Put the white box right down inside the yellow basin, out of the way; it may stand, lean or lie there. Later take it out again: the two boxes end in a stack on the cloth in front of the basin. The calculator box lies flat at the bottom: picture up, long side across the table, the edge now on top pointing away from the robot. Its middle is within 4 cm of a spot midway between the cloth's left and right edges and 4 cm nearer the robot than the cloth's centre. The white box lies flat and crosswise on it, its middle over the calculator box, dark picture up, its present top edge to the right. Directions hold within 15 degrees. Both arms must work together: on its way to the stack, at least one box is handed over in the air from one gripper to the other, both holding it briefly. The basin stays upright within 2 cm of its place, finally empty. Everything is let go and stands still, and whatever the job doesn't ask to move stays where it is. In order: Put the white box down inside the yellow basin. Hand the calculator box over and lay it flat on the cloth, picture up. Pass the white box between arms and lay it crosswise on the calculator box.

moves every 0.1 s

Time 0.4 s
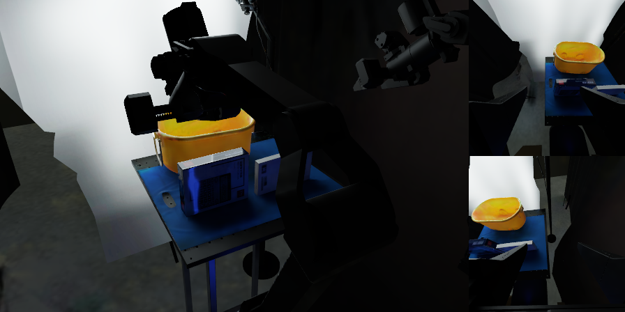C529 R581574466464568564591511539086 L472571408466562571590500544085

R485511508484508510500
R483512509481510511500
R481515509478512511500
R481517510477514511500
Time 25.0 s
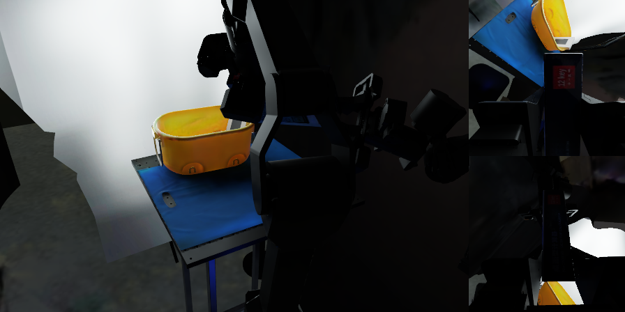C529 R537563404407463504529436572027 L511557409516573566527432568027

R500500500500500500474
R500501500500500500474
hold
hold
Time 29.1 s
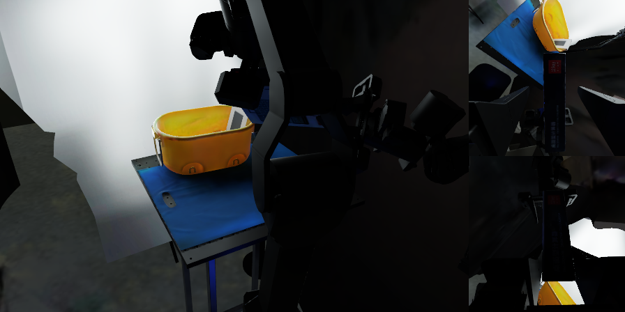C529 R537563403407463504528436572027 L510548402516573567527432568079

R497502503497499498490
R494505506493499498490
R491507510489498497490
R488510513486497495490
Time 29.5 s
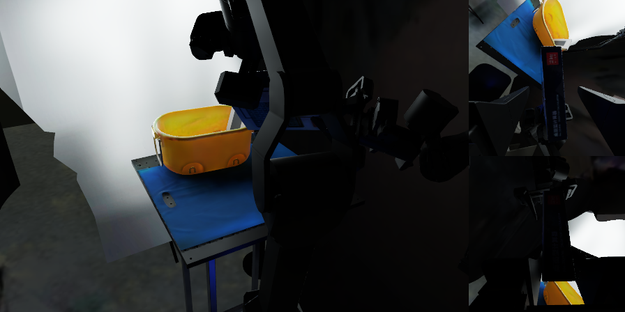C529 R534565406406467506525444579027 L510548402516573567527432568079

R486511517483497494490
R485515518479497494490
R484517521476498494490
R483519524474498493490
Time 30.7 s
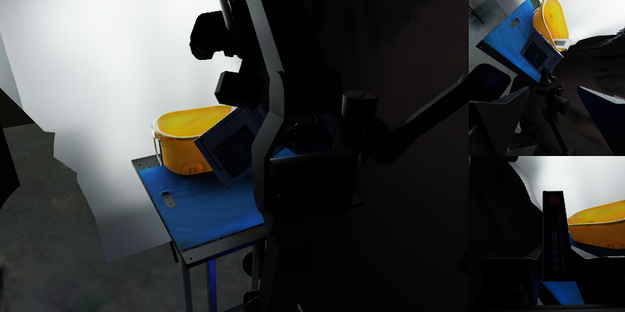C529 R518594437403508525525548584027 L510548402516573567527432568079

R493532528468506497490
R495531527470506498490
R497529525472507498490
R499528522474507499490
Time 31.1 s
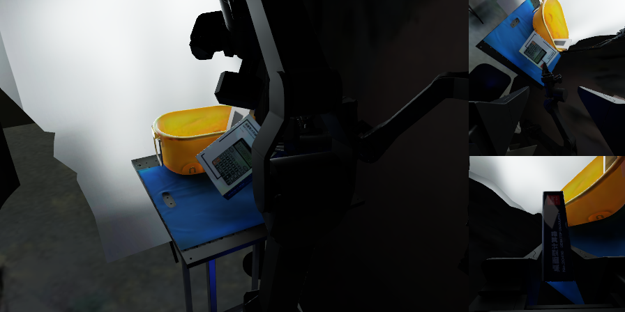C529 R516606448407521529534576555027 L510548402516573567527432568079

R499525520476507499490
R500523517478506499490
R500519515482506499490
R501516512486505500490
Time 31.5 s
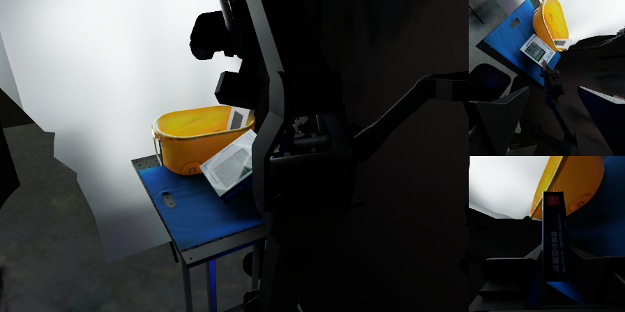C529 R517615455410531530539588528027 L510548402516573567527432568079

R501511508490504500490
R500507504494502500490
R500502502
hold
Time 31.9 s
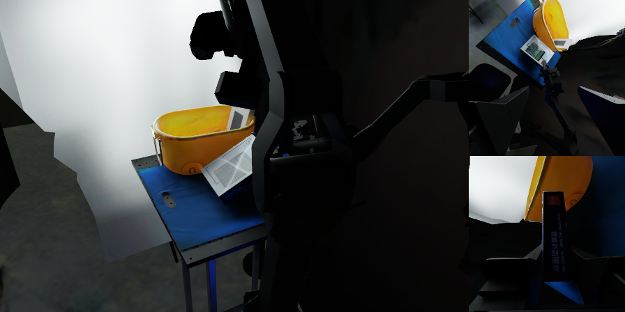C529 R517617456411533531540589521027 L510548402516573567527432568079

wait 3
R501503500499500500490 L506501501504501497500
R501506500498499501490 L512500501507501495500
R500506499 L511500501507501495500
R500507499 L511499501507501495500
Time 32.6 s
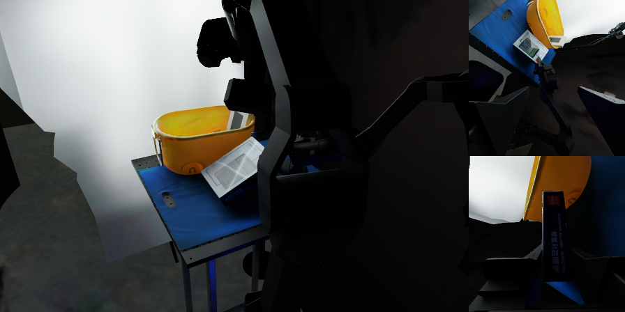C529 R517619456410533529539590519027 L514549402520566572524425562079

R501507500499499500490 L513500501508501495500
R501507499 L512500500506501496500
R501507499 L511500500507501495500
R500507499499499501490 L513500500508501494500
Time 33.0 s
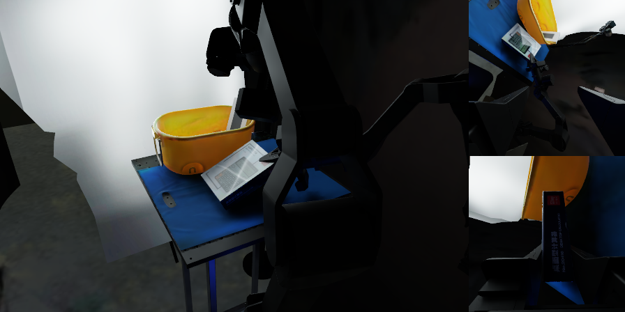C529 R517621456410533528539590519027 L518549402525557578520418554079

R500506499 L512500500507502495500
R500503500499499500540 L512500500507501494500
R500500500500500500540 L514500500509502494500
R500500500500500500540 L512500500507502495500
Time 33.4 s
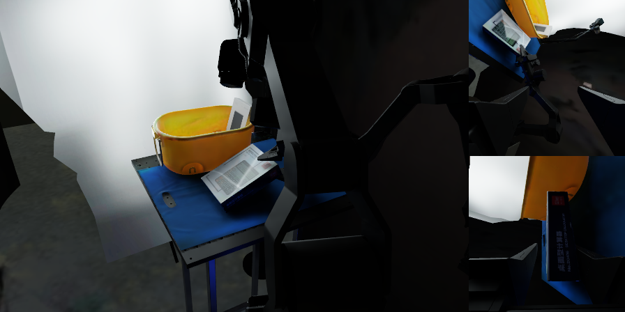C529 R517622456409532527537591519061 L523549403531546583513411544079

R500501499499500500535 L511500499508502495500
R500501500500500500515 L513501499509502493500
R500501500500500500508 L511501499508501494500
L512500499508502493500
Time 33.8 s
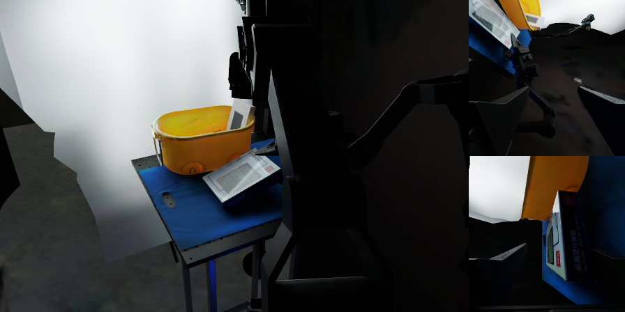C529 R517622456409532527537591518086 L528549402537534587507406534079

L513500498511502493500
L511501499509502494500
L510500499509502493500
L511501498511503492500
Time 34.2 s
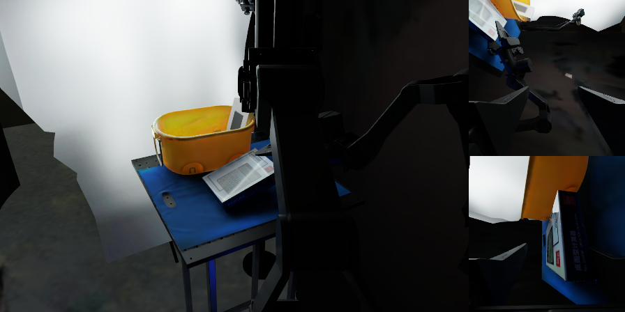C529 R517622456409532527537591518086 L533550402542519589499402521079

R501504503495502496500 L512502498511504491500
R503509507489504492500 L509501497511503492500
R503511508487504490500 L508501497510503493500
R504511508487505491500 L507501497508503493500
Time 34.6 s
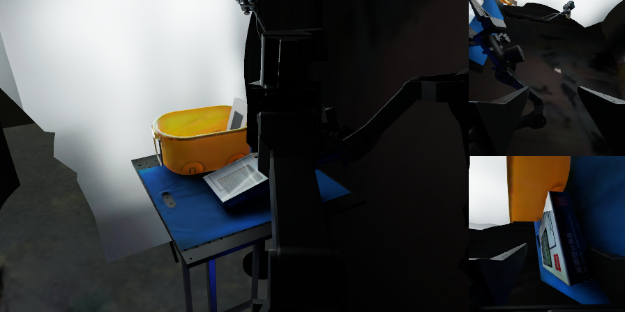C529 R518626458414545526547588504086 L537550401546501589488401507079

R506507507491504494500 L506501497507502494500
R508505506495503496500 L505501498506502495500
R505502504498501498500 L503500499504501498500
R505500503499501499500 L501500499503501498500
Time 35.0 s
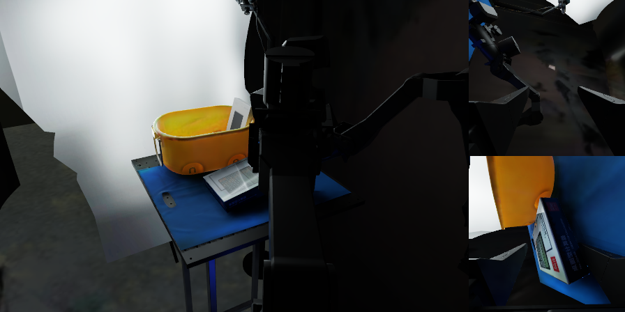C529 R521628460418551526552585496086 L538551401548492587482402501079

R507499504 L501500498503501498500
R508500504500501500500 L501501499503501498500
R507500503 L502500498502501498496
R506501502500501500500 L502501498502501498500
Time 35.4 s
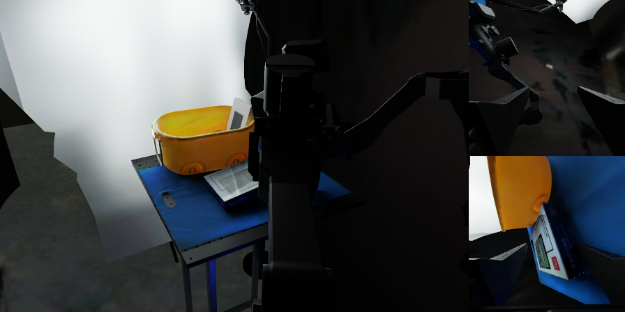C529 R524628462418551527552585495086 L539551400549487586480402497075

R505500502 L502500499
R505499503 L501500499502501499500
R503499502
R502497501502501500500 L501501499
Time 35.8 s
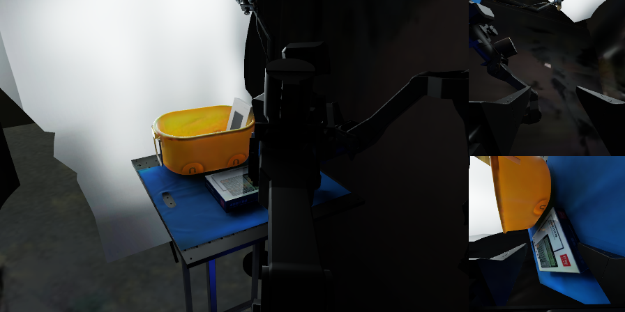C529 R525627463418551528551586495086 L539551400549485586479402495073

R502498501503501499500 L501501499501500499500
R503497502503501498500 L501500499502500498500
R502497502503501498500 L501500499502501498500
R502498501
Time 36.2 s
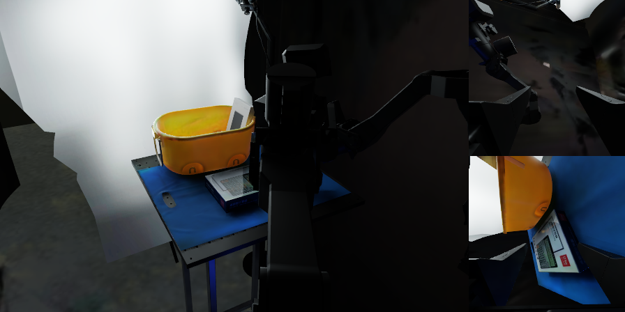C529 R526626464420551531553585497086 L540551400550482585477403493073

R501497501502500499500 L501501499501501499500
R500496500503500499500
R500496500503500499500 L501501499502501499500
R500496500503500498500
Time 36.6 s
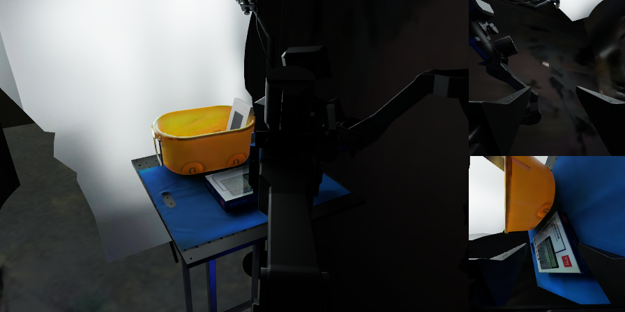C529 R526625464420551533554584501086 L540551400550481584476403492073

R500496500503500498500 L501500499502500498500
R501495501504501498500
R500497501
hold
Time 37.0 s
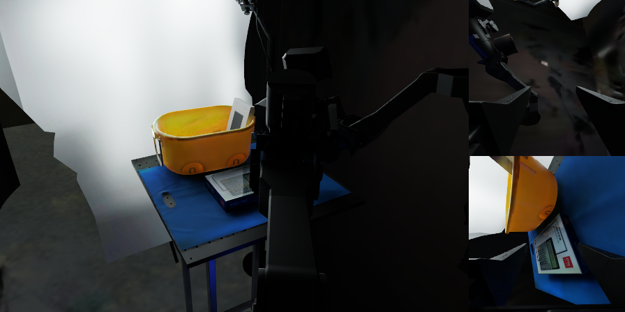C529 R526623464422551535556583504086 L540551399550479584474404491073

hold
hold
hold
hold
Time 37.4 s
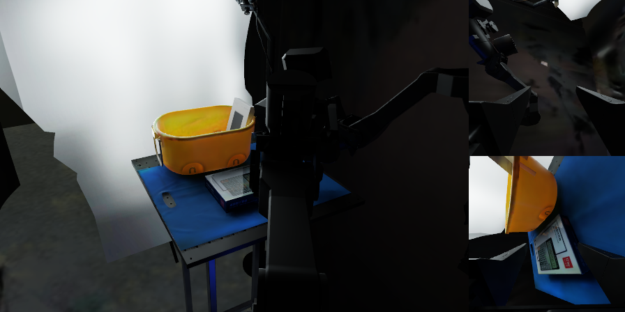C529 R526623464422551535556583504086 L540551399550479584474404491073

R498498503502499500500
R494492514509500498500
R489485528517501495500
R485475541525502492500
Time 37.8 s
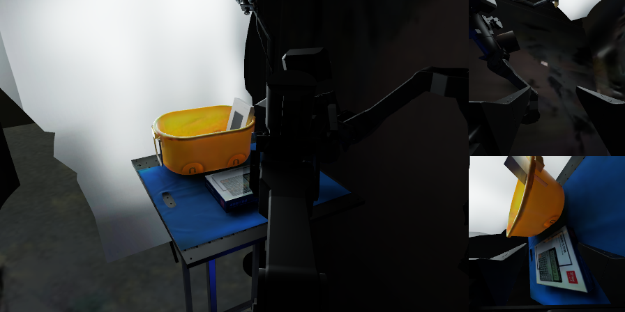C529 R523619472424549543560579517086 L540551399550479584474404491073

R483470548530504490500
R483464550533505488500
R485462550533506486500
R488460547531507485500
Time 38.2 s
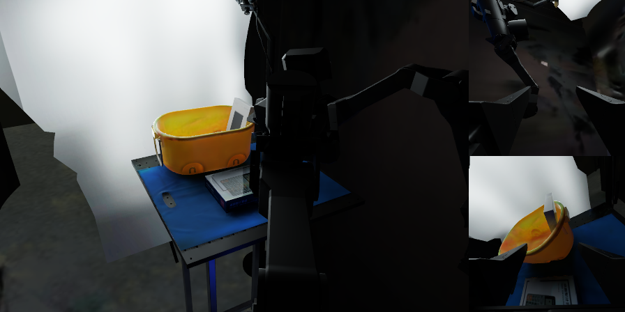C529 R516606492434537566573553543086 L540551399550479584474404491073

R491463541527508485500
R494468533522508487500
R497476524517507490500
R499485514510505493500
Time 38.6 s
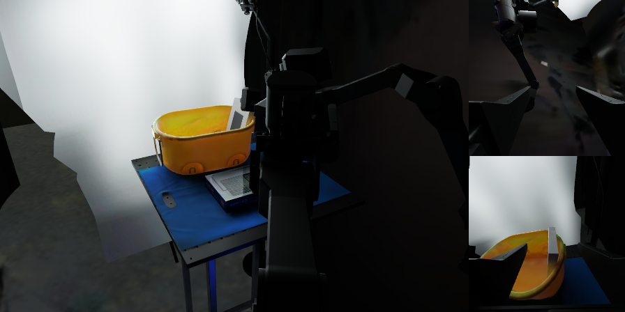C529 R514595504446526580584525548086 L540551399550479584474404491073

R500495505504502497500
hold
hold
hold
